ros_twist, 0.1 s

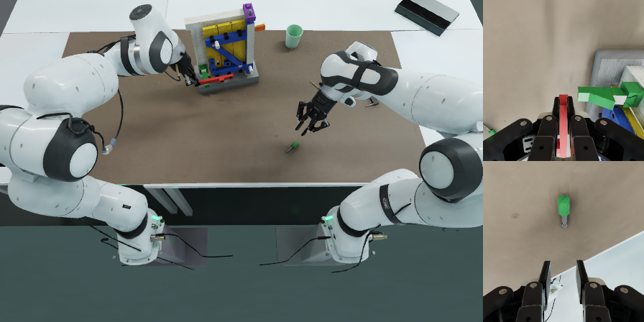R 297 -222 118, -36 44 -82, -78 -62 1, 28. L 477 171 173, 8 -30 -95, 97 23 1, 10. Camera -226 3 1034, 40 0 -92, -1 -100 0

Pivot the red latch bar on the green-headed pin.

right_twist: {linear: {x: 0.000, y: 0.000, z: 0.000}, angular: {x: 0.00, y: 0.00, z: 0.00}}
right_gripper: {position: 0.029}
left_twist: {linear: {x: 0.078, y: 0.010, z: -0.013}, angular: {x: -0.01, y: -0.02, z: 0.01}}
left_gripper: {position: 0.000}
